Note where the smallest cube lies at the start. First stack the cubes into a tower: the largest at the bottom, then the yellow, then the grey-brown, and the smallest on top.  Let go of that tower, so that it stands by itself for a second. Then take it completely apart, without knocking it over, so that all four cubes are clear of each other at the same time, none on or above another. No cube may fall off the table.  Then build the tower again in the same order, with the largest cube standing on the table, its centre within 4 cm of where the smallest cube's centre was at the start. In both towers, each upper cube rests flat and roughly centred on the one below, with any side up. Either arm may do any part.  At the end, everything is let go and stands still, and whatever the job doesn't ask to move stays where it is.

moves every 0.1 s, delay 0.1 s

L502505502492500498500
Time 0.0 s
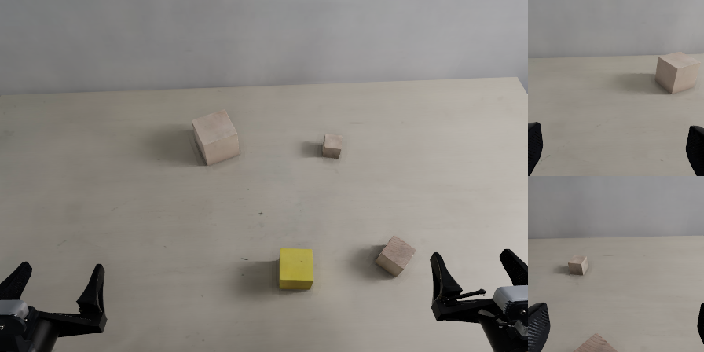C557 R577631297494523597600502506100 L430632293502526596600503497100

L503509504484501496500
L506514509472499495500
L507516514464498493500
L510514522462496495500
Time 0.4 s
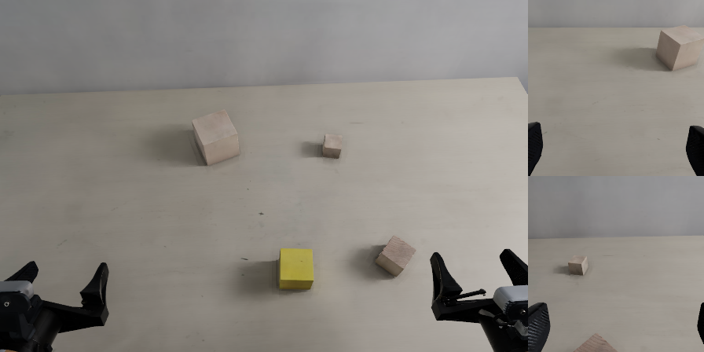C557 R577631297494523597600502506100 L430635295503547588600499497100

L512512529463494497500
L514506542469491501500
L517503552474490503500
L524501563481489504500
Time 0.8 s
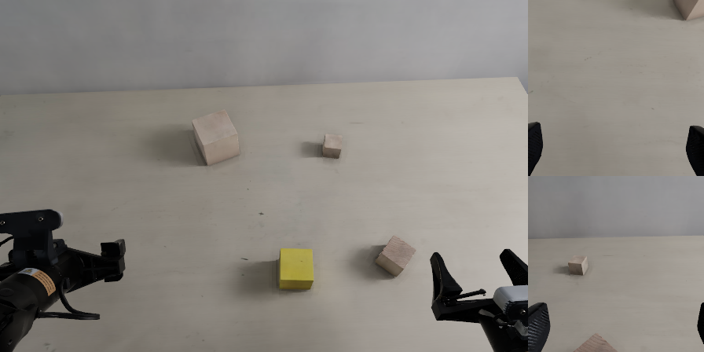C557 R577631297494523597600502506100 L435638305500578562600496506100

L528500570486489505500
L533502572491489504500
L536503572495490504500
L540506570499490503500
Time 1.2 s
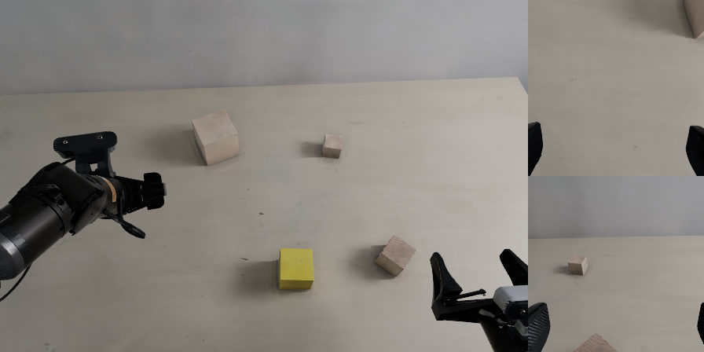C557 R577631297494523597600502506100 L446639333488587547598503519100

L542508568501490503500
L545512565504491502500
L547514564505491502500
L550518560507490501500
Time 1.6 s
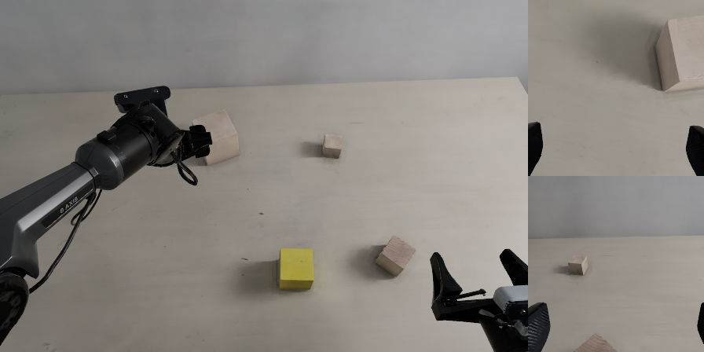C557 R577631297494523597600502506100 L459642354482586548596505528100

L552521557509490500500
L545521545508491500500
L537520534507493500500
L520511518504495500500
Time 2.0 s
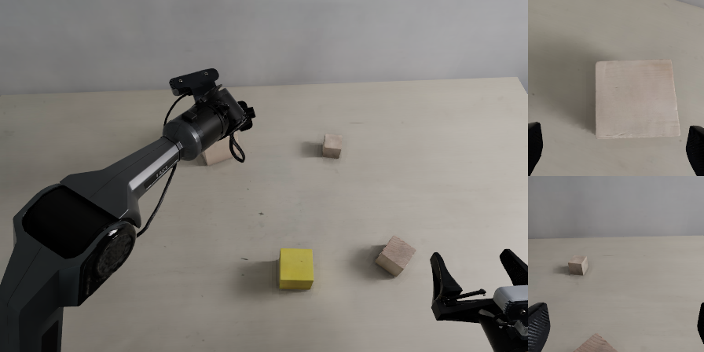C557 R577631297494523597600502506100 L476650373478581554593501537100

L508504507502497500500
hold
L500498500
hold
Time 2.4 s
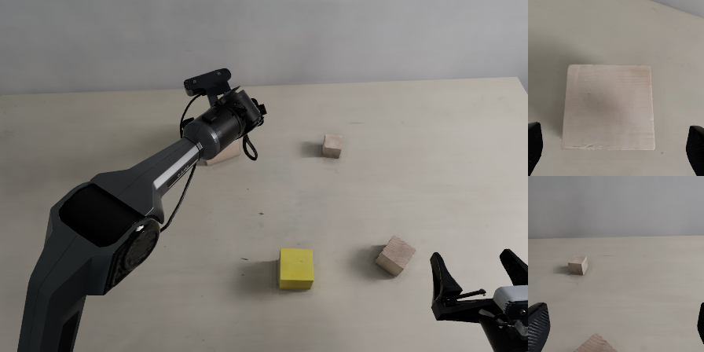C557 R577631297494523597600502506100 L479653376477580555592500539100

hold
hold
hold
hold
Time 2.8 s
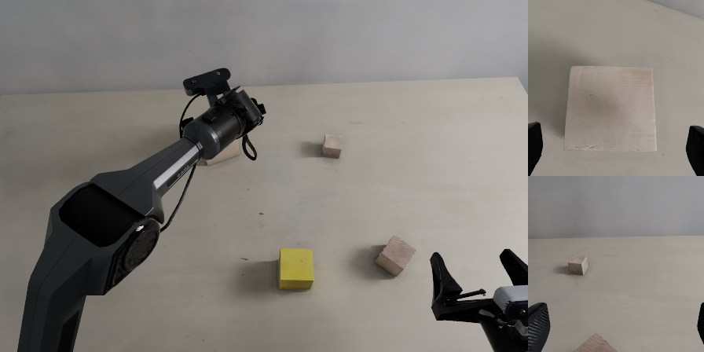C557 R577631297494523597600502506100 L479652376476580555592500540100

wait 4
L497511506
L493522512
L489537519
L486545524
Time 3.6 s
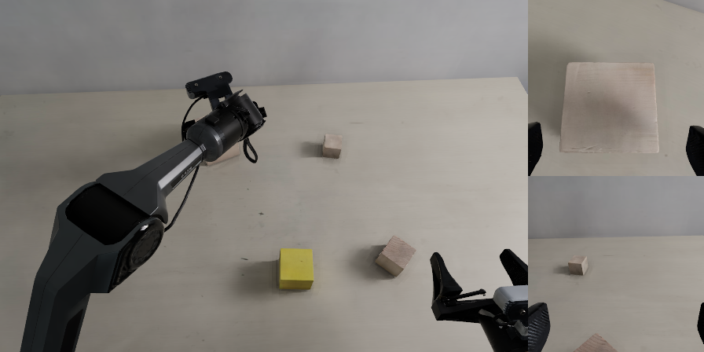C557 R577631297494523597600502506100 L478659377475580554592502540100

L488540521
L491532515
L497514509
L499502506
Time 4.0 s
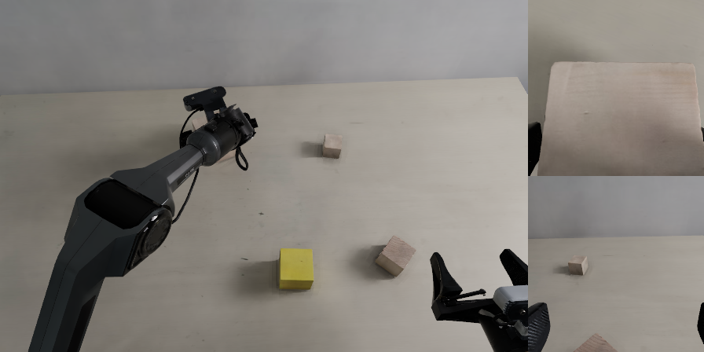C557 R577631297494523597600502506100 L474670382474580554591503540100

L500497504502500499460
L500497504502500499460
L500497504501500499460
L500498503501501500460
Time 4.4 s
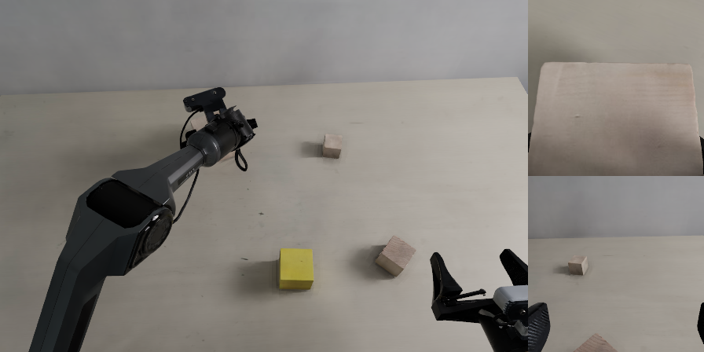C557 R577631297494523597600502506100 L474671382474580554591502541081

L500498503501501500460
L500498502501501500460
L502485500
L505474497
L523467482501510500490
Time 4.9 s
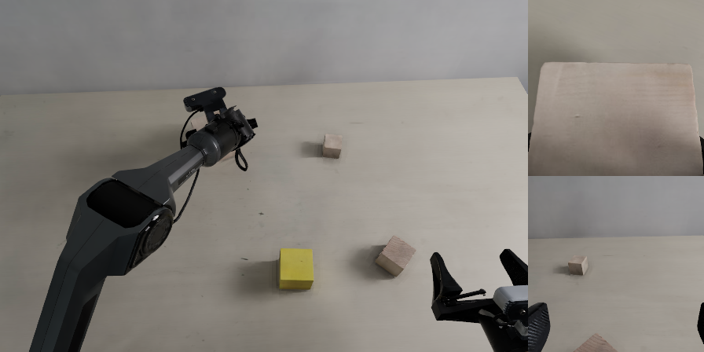C557 R577631297494523597600502506100 L474671382474580554592502540081

L543460467501518499490
L559464455501527498490
L570472451502533497490
L571480450502538497490
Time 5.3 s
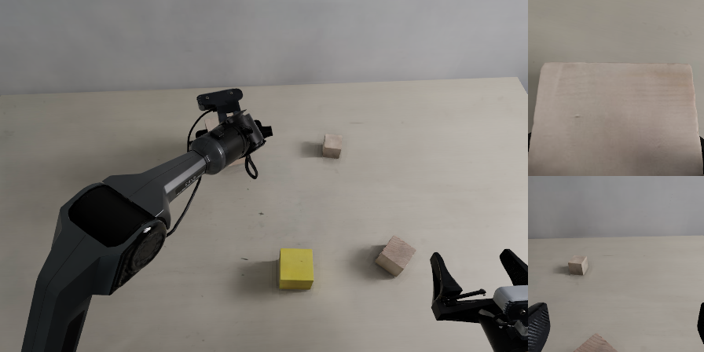C557 R577631297494523597600502506100 L486662372484580557598504522081

L568484450502540498490
L567486450502542498490
L567486449502543497490
L568487449502542497490
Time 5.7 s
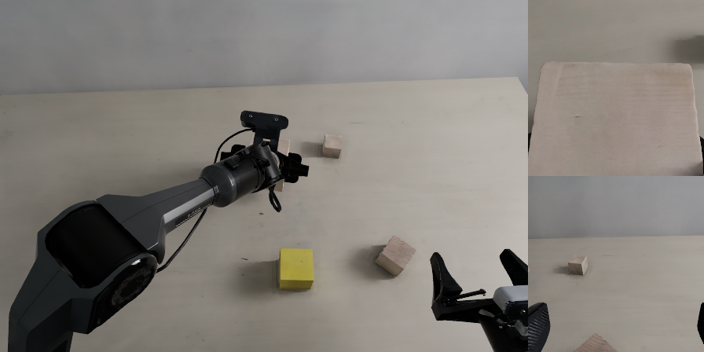C557 R577631297494523597600502506100 L507661355511581557597504476081

L569489448502540496490
L568494448501536496490
L567498448501533496490
L552506461502525496490
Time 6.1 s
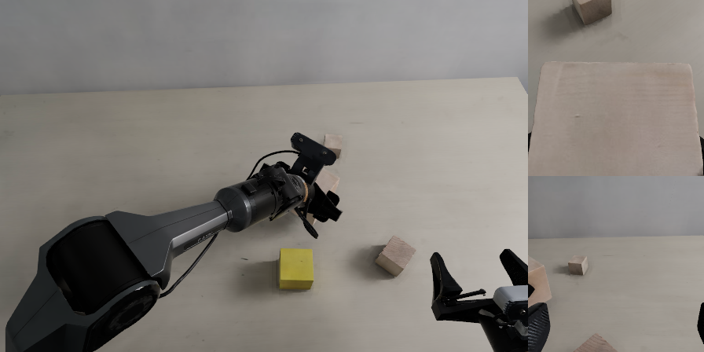C557 R577631297494523597600502506100 L527662338534582545577503436081

L539513474502518496490
L523507488502509495490
L513499498501503496490
L508492501501500495490
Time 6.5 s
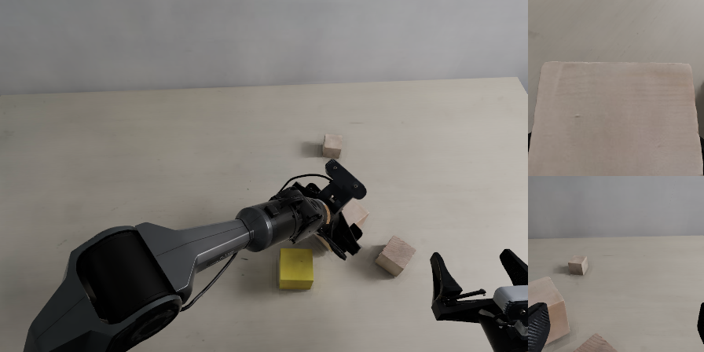C557 R577631297494523597600502506100 L538668329543583536562502422081

L507490502501499495490
L507490502502499495490
L506490502502499496490
L505491502501500497490
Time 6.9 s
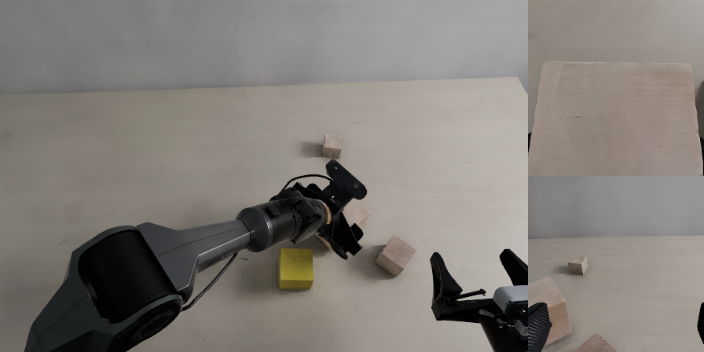C557 R577631297494523597600502506100 L539667329544582537562501422081

L503493502
L502494501
L502494501
L502495501
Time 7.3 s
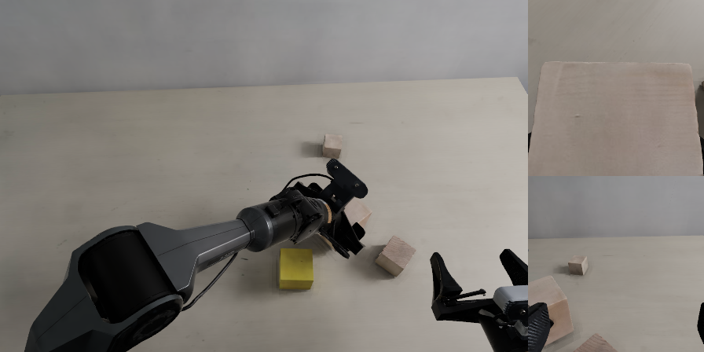C557 R577631297494523597600502506100 L539667329545581537562500422081

L501496501
L501497500
hold
hold
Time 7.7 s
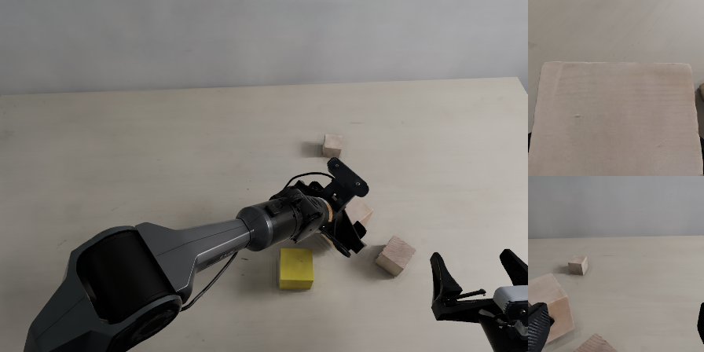C557 R577631297494523597600502506100 L540666329546581537562500422081

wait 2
L497504498
L495508497
L495512496
L494515496
L496515497
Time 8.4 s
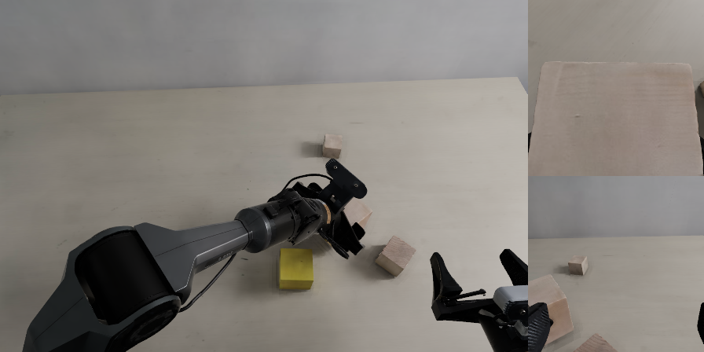C557 R577631297494523597600502506100 L539667329547580537562500422081

L497515498
L497515498
L497517498
L496517498498500502520
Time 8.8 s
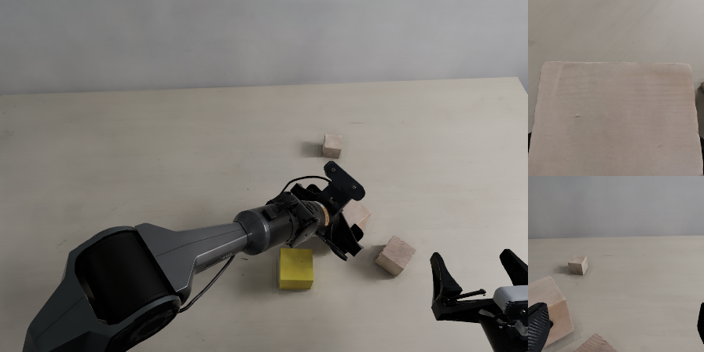C557 R577631297494523597600502506100 L539667329548579538562500422081

L496516498498500502520
L496514497499500502516
L495515496498499503500
L494517496498500504500
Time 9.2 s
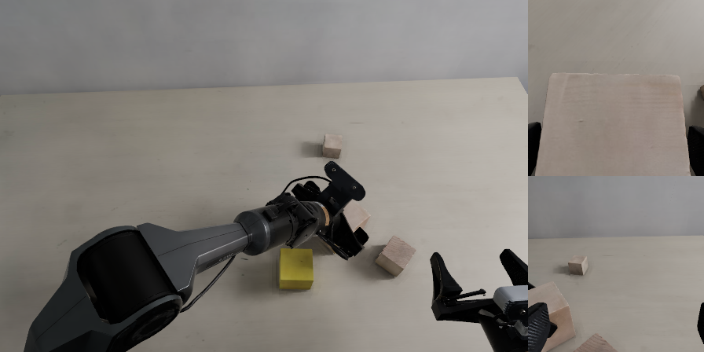C557 R577631297494523597600502506100 L540667329549578539562500422099

L493517496497500504500
L493516496497500504500
L490504493498500504500
L487491490498500503500
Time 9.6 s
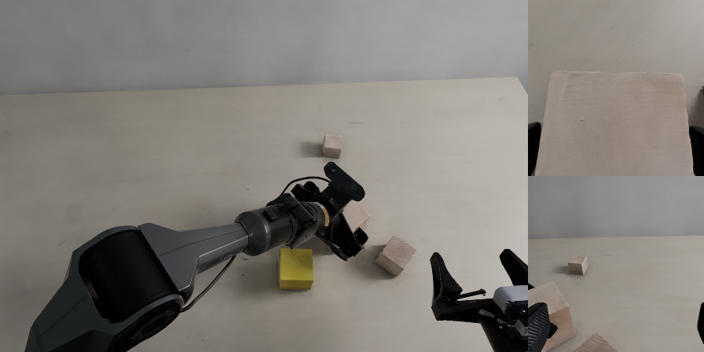C557 R577631297494523597600502506100 L539669329548579539563500422099

L482466486
L480443484
L476438479499509502500
L471444476497517505500
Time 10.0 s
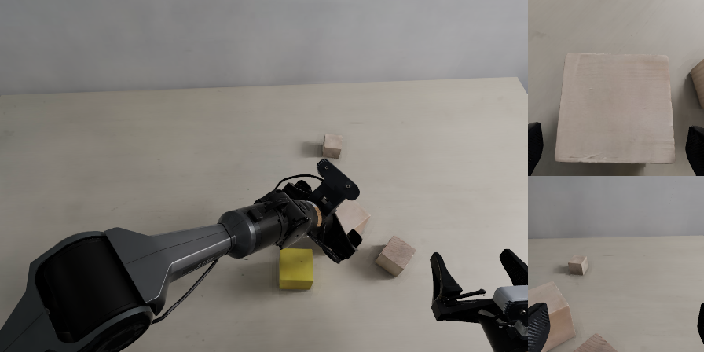C557 R577631297494523597600502506100 L533655324547580537561501421099

L464473468495528510500
L458497462494535512500
L455518458494540514494
L456527456495542514494
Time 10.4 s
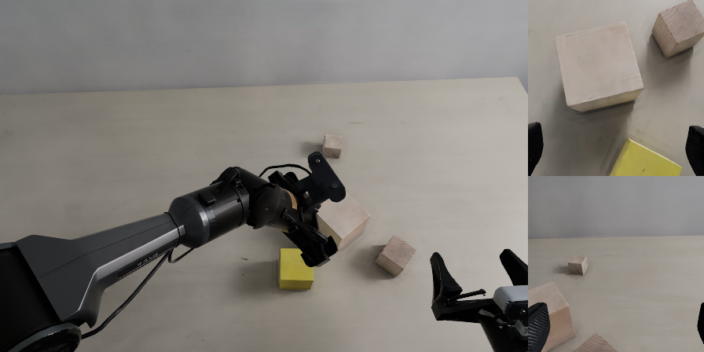C557 R577631297494523597600502506100 L520650313546587515530501404097

L472529467497533511494
L488529478498524507500
L497518489499513503500
L499511493498506502500
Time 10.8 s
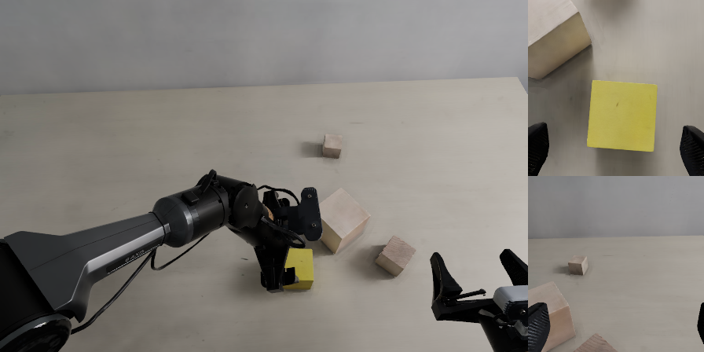C557 R577631297494523597600502506100 L513658306540592500499501400091

L499505495
L499503496
L499503496
L499503496
L500503497
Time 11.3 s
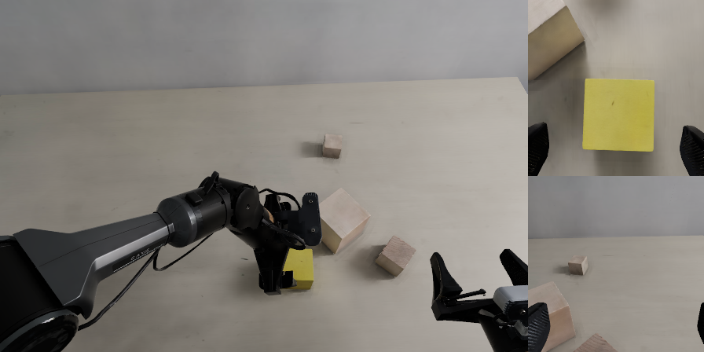C557 R577631297494523597600502506100 L513659306540592500498501400091

L500502498
hold
hold
hold
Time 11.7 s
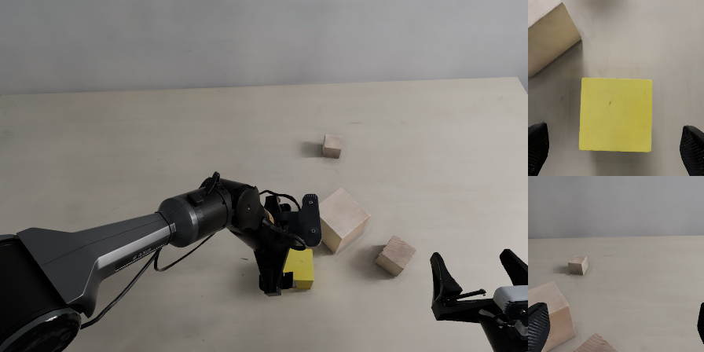C557 R577631297494523597600502506100 L513660305539592499498500400091

hold
L504509500
L507518500500501500500
L510529500
L513536500
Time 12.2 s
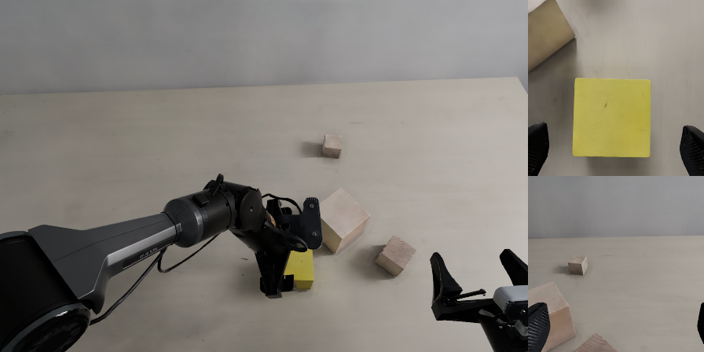C557 R577631297494523597600502506100 L514665304538592496497497400091

L511533501
L507527501
L504514502502500499489
L502503502502500499489
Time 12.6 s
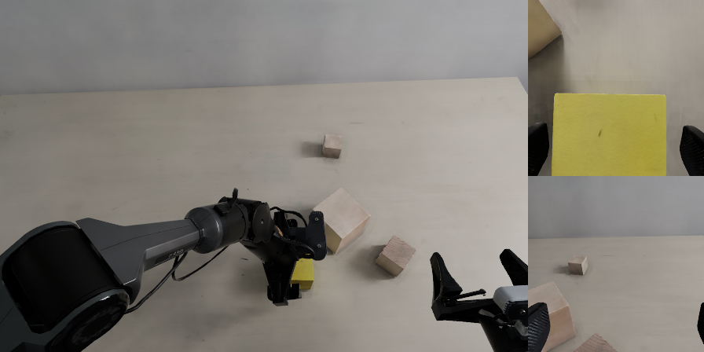C557 R577631297494523597600502506100 L517674304539592496496497400089

L502499501502500499460
L501499501502500499460
L501499501502500499460
L501499501501500500460
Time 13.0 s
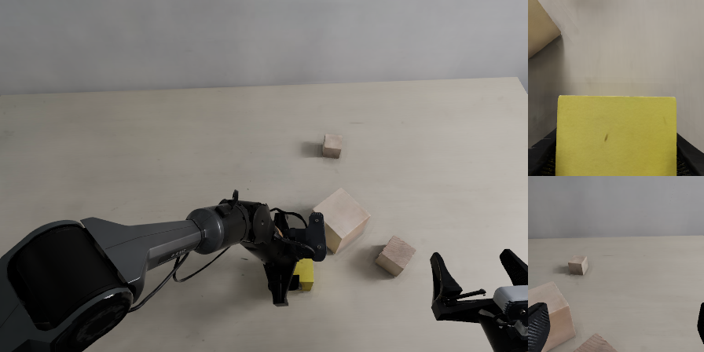C557 R577631297494523597600502506100 L517674304539592496496498400059

L500499501501500500460
L500499501501500500460
L500483501
L500467501
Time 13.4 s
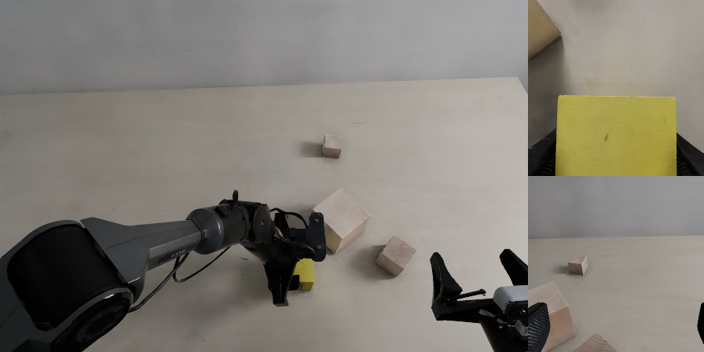C557 R577631297494523597600502506100 L517674304539592497496498400059

L504440504501494500490
L508420508501488499490
L521418523501474499490
L530425536500462499490
